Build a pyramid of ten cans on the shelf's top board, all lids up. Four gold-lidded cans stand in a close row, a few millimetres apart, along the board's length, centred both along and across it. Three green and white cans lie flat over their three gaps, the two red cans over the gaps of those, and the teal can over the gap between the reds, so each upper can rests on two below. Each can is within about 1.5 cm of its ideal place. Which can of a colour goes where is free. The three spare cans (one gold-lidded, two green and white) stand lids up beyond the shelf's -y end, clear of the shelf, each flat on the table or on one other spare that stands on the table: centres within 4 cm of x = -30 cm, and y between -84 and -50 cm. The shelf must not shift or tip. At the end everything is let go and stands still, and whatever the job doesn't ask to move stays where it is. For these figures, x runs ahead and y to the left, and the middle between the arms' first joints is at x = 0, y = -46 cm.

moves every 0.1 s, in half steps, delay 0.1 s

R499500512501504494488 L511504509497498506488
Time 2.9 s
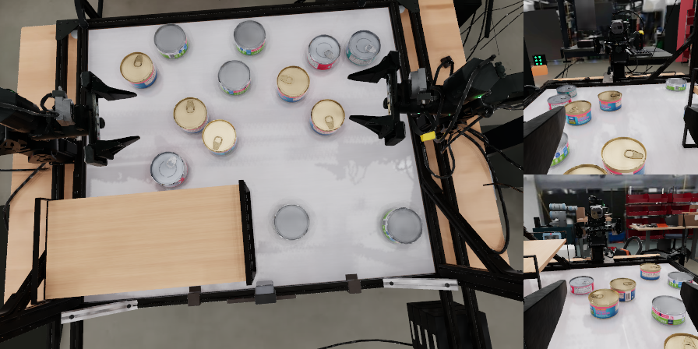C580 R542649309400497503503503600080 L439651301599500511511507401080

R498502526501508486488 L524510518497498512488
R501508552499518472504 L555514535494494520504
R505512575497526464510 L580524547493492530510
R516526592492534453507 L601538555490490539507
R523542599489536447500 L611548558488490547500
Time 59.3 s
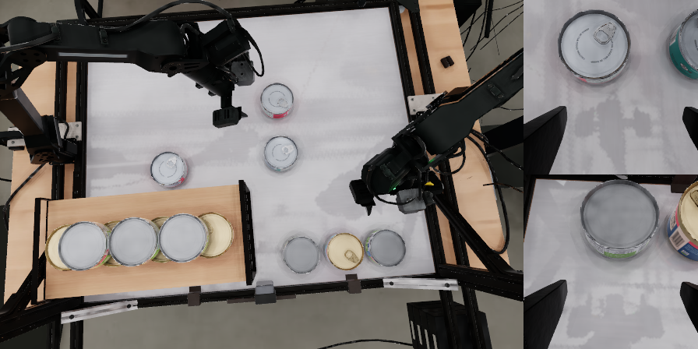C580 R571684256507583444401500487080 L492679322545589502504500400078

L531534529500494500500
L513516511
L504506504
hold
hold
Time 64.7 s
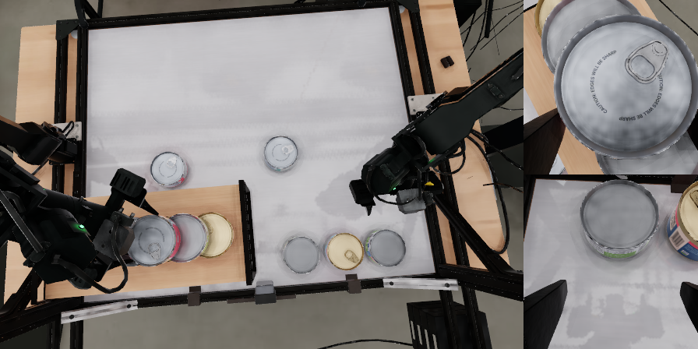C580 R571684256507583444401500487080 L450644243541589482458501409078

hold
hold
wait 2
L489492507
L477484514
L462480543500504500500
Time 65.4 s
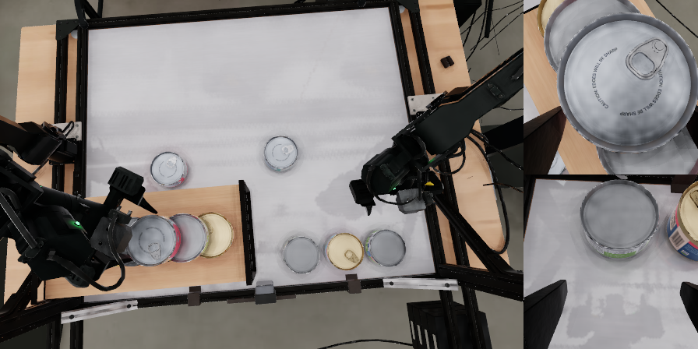C580 R571684256507583444401500487080 L449643244542589482459501409079

L453484570502508502500
L457516600502516500489
L459546617502522500489
L467578618500522502504
L470592608500522500509
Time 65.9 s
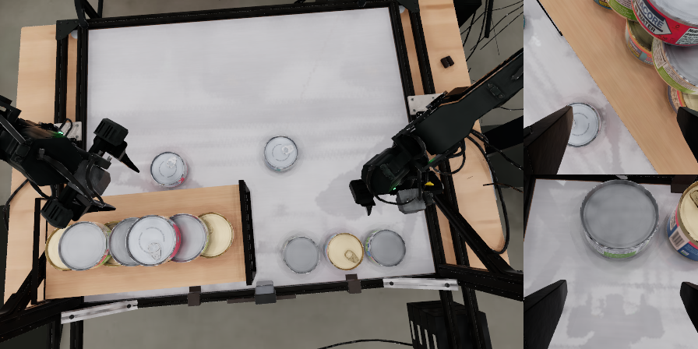C580 R571684256507583444401500487080 L439646266539589478449501414071

L476610592500518500506
L479620580500518500500
L484624563500512502500
L489620549502510500500
L496590526
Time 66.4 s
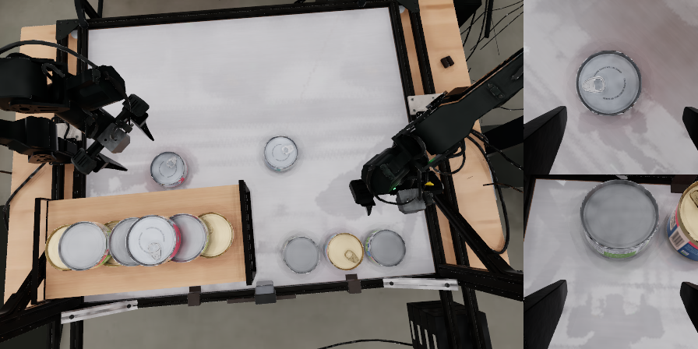C580 R571684256507583444401500487080 L433678288535589472437500422078

L499560514
L500526504
L500510502
hold
hold
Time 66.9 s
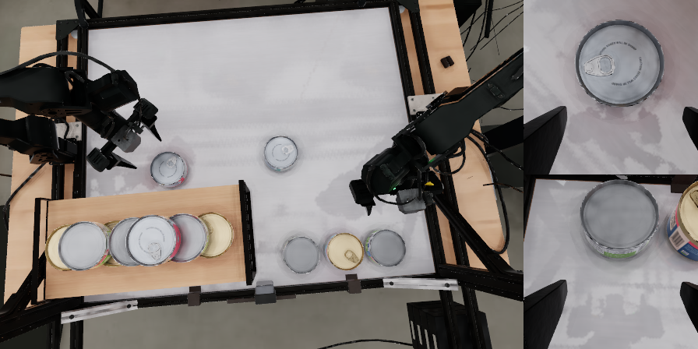C580 R571684256507583444401500487080 L433685290535589471437500423078

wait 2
L504514496
L509526495
L515546489
L521560486
L522552484
L522536484
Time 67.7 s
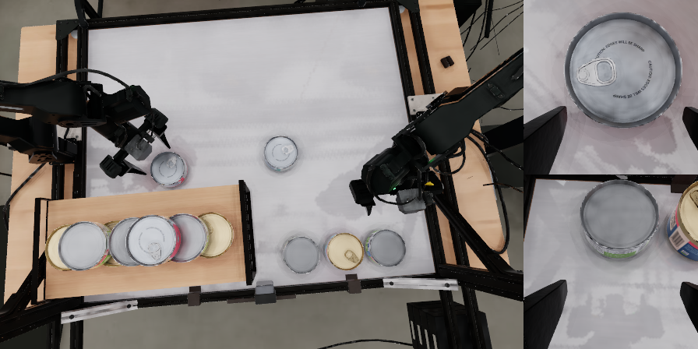C580 R571684256507583444401500487080 L436695287535589471436500423078

L519520486
L517512490
L511504495500500500460
L504500496498500500460
L500500498500500500460
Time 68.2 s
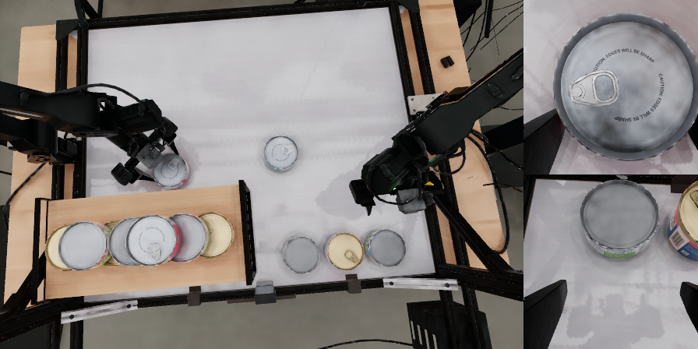C580 R571684256507583444401500487080 L440699285535589471436500423078

L502500500500500500460
L502498500500500500460
hold
hold
hold
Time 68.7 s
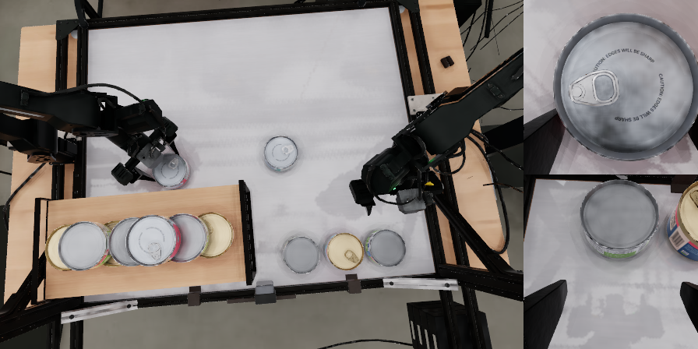C580 R571684256507583444401500487080 L440699285535589471436500423078

L500484502
L500468504
L501430508
L497402512
L490374503
L481362492500502500490
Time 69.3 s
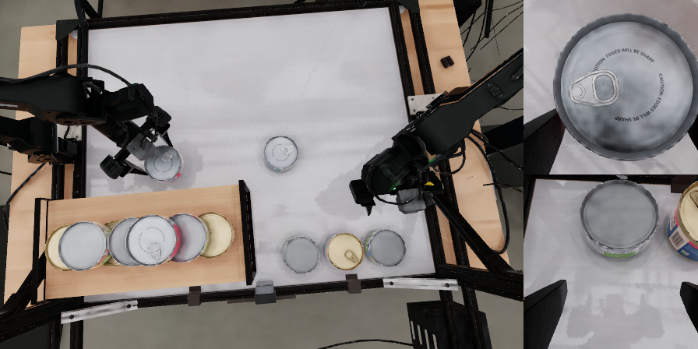C580 R571684256507583444401500487080 L439684286534589471436500423078

L474356476500504498490
L467362463
L463370442498504500490
L460378428498506500490
L458396408
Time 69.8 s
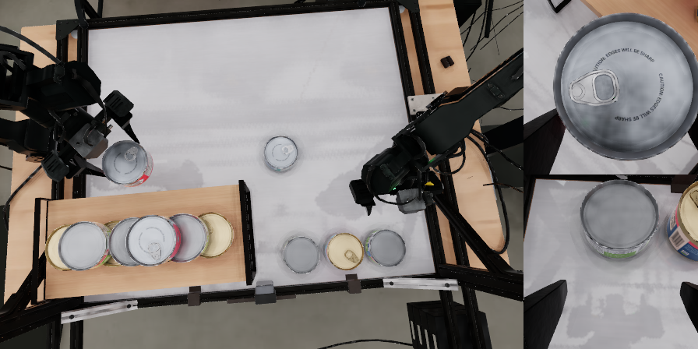C580 R571684256507583444401500487080 L432650277534589470434500425078

L459408394500504498490
L470444385500506498490
L481474382498506500490
L503512406
L519534429498502498490
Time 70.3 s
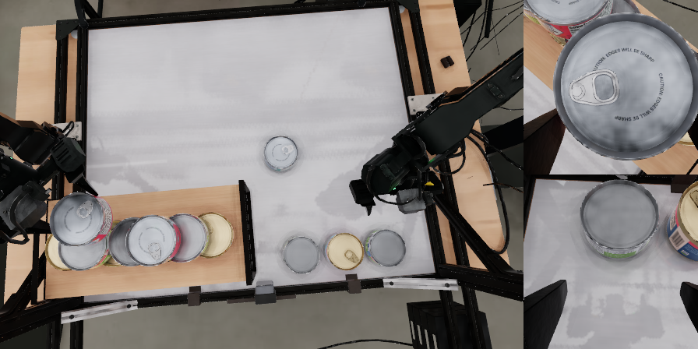C580 R571684256507583444401500487080 L425635250533589469430500428078

L522542462
L518536480
L513528493
L506522497
L502510498500500500514
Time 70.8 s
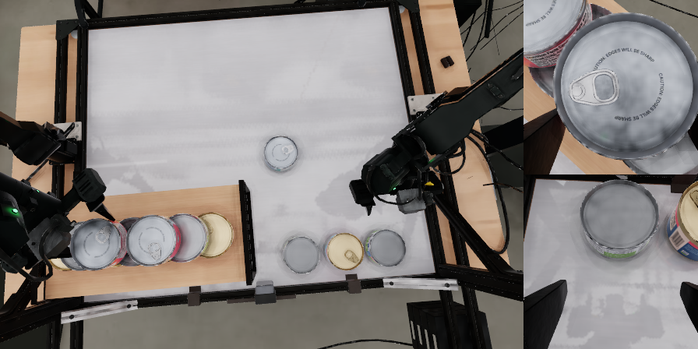C580 R571684256507583444401500487080 L429644243533589468430501429078

hold
hold
hold
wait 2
L491492507
L483484514
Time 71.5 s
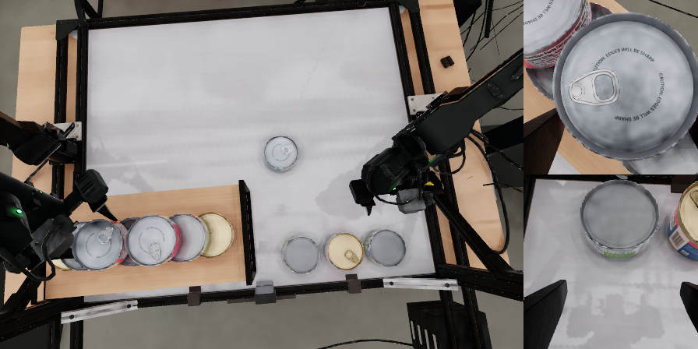C580 R571684256507582444401500487080 L429644243533589468430501429079

L486460523498498500500
L491446531498494500500
L526450549498488498489
L555464559498486496489
L588488572497484494504
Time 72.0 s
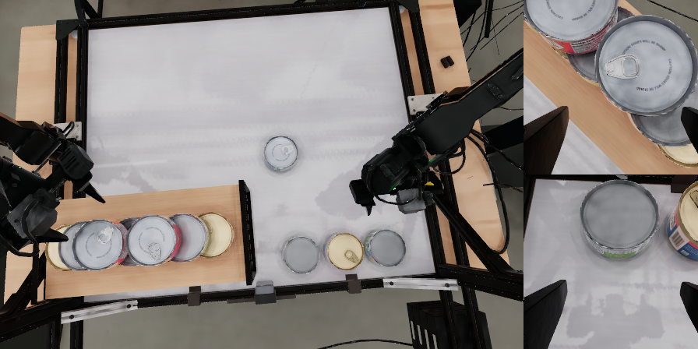C580 R571684256507582444401500487080 L430635251536588470434501425073

L601508578496482496509
L609524578496482496506
L608534574498482496500
L608544572498484496500
L606552572499484494500
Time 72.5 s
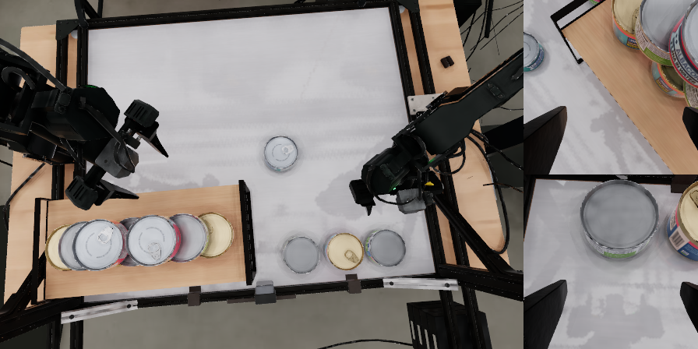C580 R571684256507583444401500487080 L456639270543586474447501415078

L604560568497486494500
L600566565496486496500
L599574561498486496500
L595580559498488496500
L589588554498490496500
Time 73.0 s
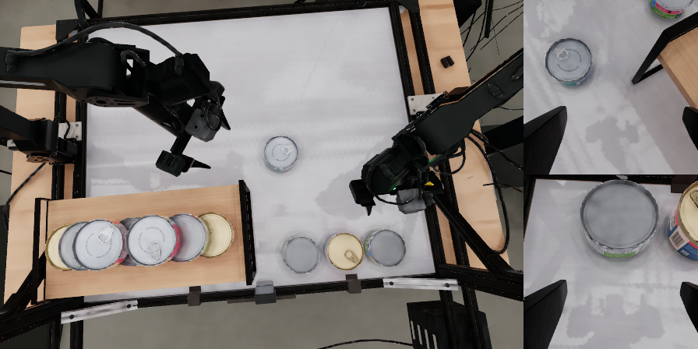C580 R571684256507583444401500487080 L481657286549584478458500409078

L584594550498490496500
L573596539500492498500
L562594530500494498500
L539570516
L523548508
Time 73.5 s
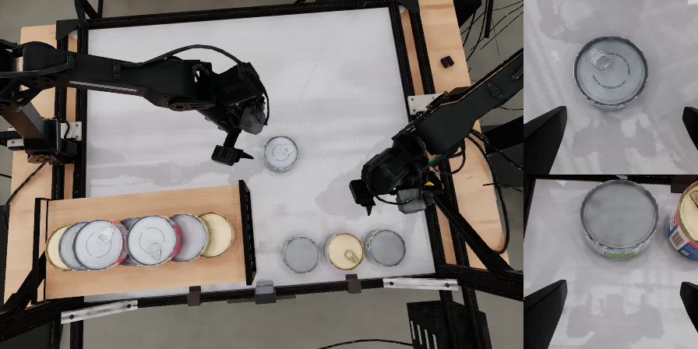C580 R571684256507583444401500487080 L499681296552583481464501407078

L508522501
L504506500
hold
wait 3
L506512497
L511524495
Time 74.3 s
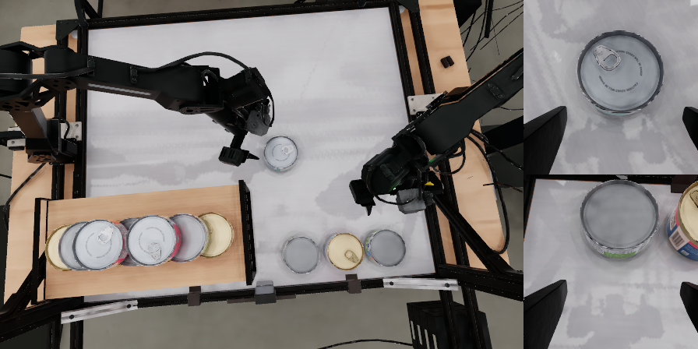C580 R571684256507583444401500487080 L501685297553583481465501406078

L519546494
L525560492
L527552490
L525534492
L521518492
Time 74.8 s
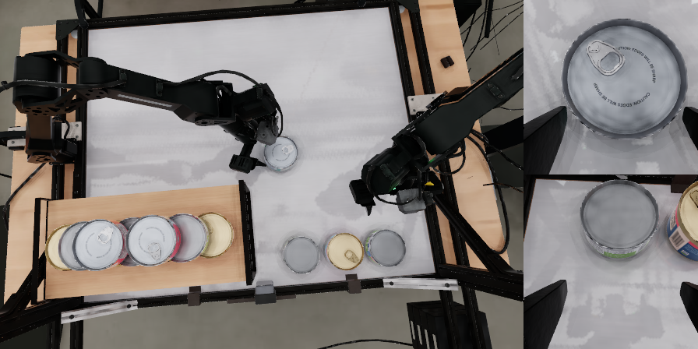C580 R571684256507582444401500487080 L506697295552583481464501407078

L518510496
L512504497500498500460
L504504498500498500460
L500502500500498500460
L498502500500500500460
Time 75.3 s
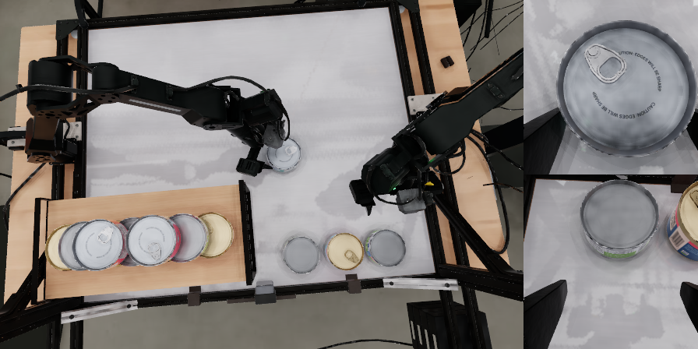C580 R571684256507583444401500487080 L509698294553583481465501406078

L500502498500500500460
hold
L498486500
L498470500
L496430502
L494396501
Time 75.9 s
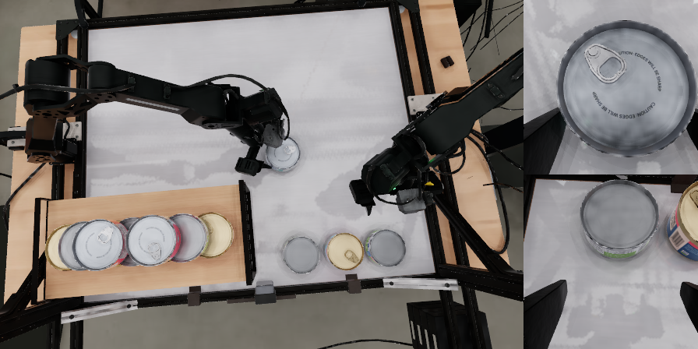C580 R571684256507582444401500487080 L508695294552583481465501406078

L482372494
L473358489500502498490
L458356480500504500490
L450362473
L435374460500504498490
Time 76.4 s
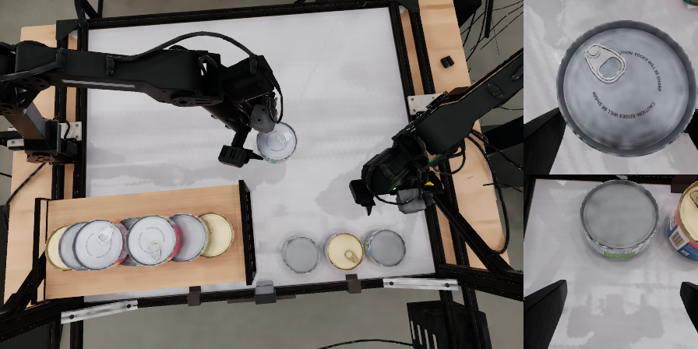C580 R571684256507583444401500487080 L502663292552583481464501407078

L424382451498504498490
L413400438498506498490
L404414431500506498490
L397434422500506500490
L391448418500508500490
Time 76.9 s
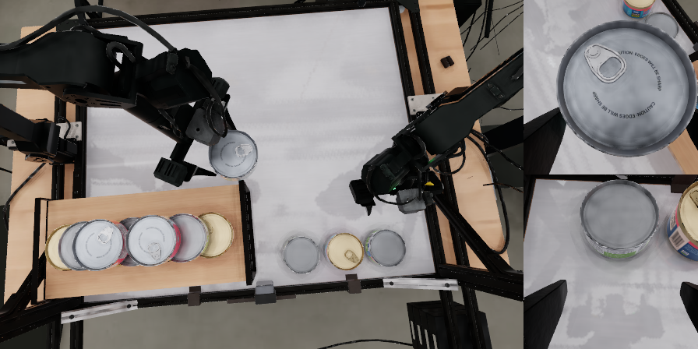C580 R571684256507582444401500487080 L481637277551583478460501409078

L390466412498508500490
L390476410498506498490
L390490408498506500490
L392496410500506498490
L413504424500506498490
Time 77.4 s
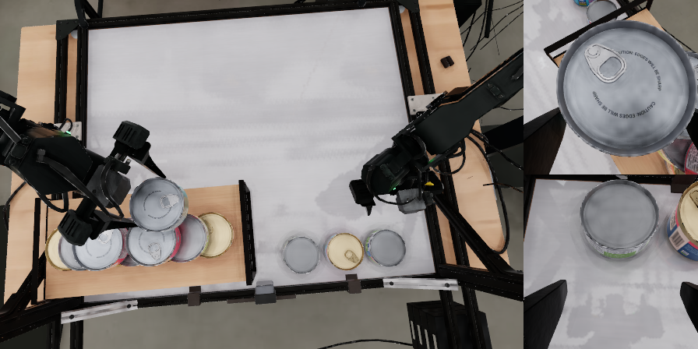C580 R571684256507582444401500487080 L453631254550583475454501411078

L431506439
L455512462498502500490
L472516471
L489518489
L497516494
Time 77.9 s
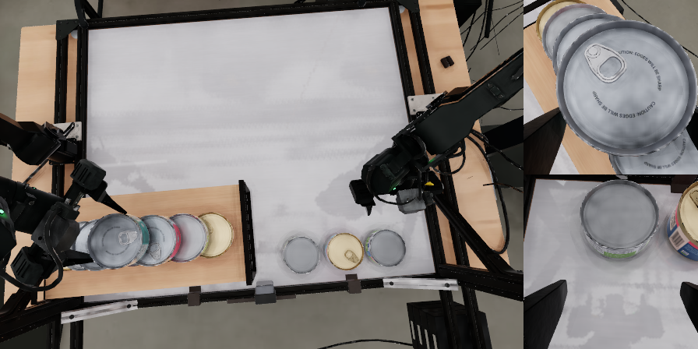C580 R571684256507582444401500487080 L439635242549583474451501413078

L502506500498500498514
L500500498
hold
hold
hold
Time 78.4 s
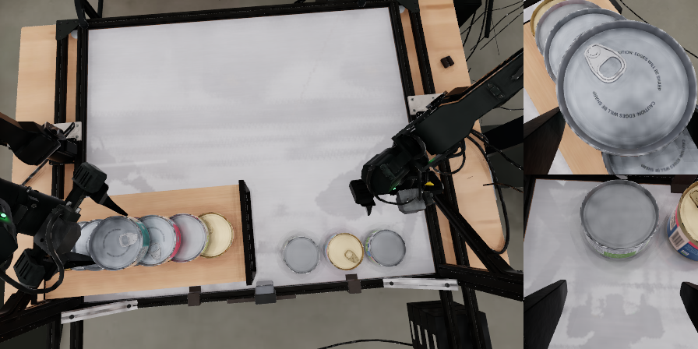C580 R571684256507582444401500487080 L439636242550583473451501413079

hold
L491490505
L485486509
L472466516
L464452521
L451444526
L443446531
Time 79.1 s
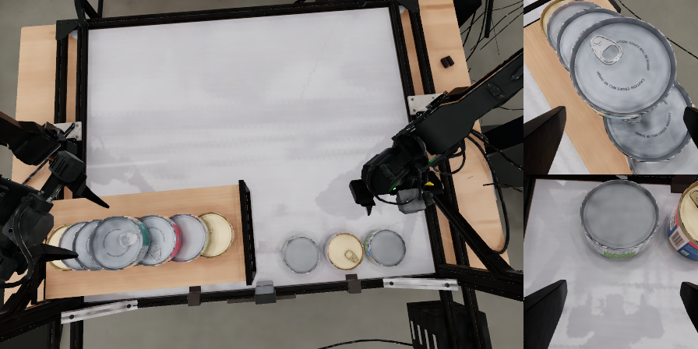C580 R571684256507582444401500487080 L433628246550582473451501413079

L456462524
L470474517
L487488507
L496496502
hold
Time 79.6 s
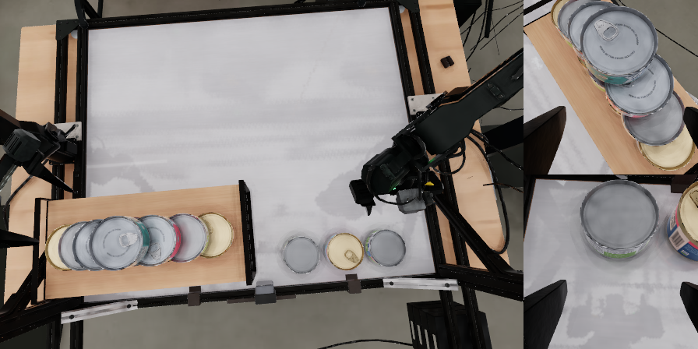C580 R571684256507582444401500487080 L425621250550582473451501413079

hold
hold
hold
hold
hold
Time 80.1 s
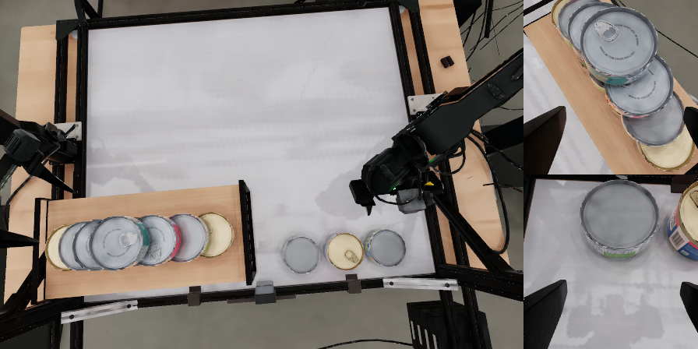C580 R571684256507582444401500487080 L425621250550582473451501413079

hold
hold
hold
hold
hold
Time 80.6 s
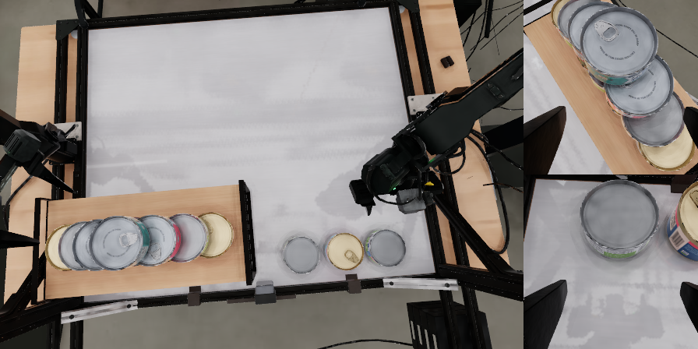C580 R571684256507582444401500487080 L425621250550582473451501413079

hold
hold
hold
hold
hold
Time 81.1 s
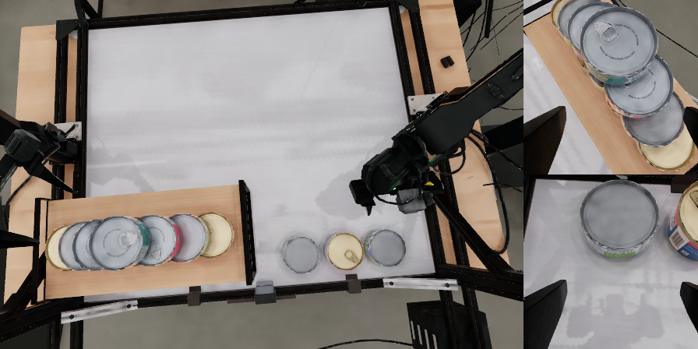C580 R571684256507582444401500487080 L425621250550582473451501413079

done
